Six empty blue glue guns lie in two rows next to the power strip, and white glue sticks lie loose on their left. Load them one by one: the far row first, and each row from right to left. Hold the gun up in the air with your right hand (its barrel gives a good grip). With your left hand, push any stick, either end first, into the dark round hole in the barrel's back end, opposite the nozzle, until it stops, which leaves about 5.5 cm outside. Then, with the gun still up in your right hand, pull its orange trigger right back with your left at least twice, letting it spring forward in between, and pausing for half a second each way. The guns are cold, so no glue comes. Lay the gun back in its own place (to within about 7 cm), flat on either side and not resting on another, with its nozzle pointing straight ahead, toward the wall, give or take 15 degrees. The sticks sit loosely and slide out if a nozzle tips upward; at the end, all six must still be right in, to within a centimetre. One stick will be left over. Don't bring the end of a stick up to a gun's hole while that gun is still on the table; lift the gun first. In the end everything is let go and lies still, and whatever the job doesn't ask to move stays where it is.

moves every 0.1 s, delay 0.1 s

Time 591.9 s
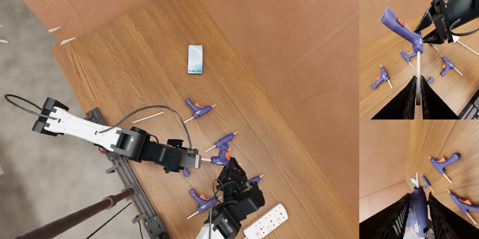C578 R550698256513560579467578447031 L516688259571570491486502401006

R499502500 L504505500
R499502499 L504504500
R499502499 L504504500
R499502500 L504504500
R499502500 L503504501
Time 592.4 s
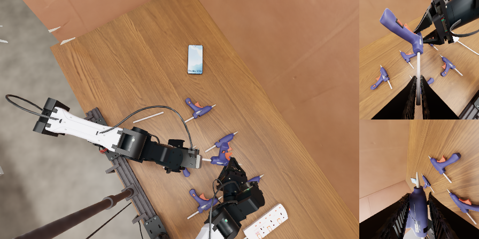C578 R550698256513560579467578447031 L517688259571570491486502401006

R499502500 L501503501
R499502499 L500503501
R499502499 L500503501
R499502500 L500503501
R499502500 L500503500
R499502500 L500502500
L499502500
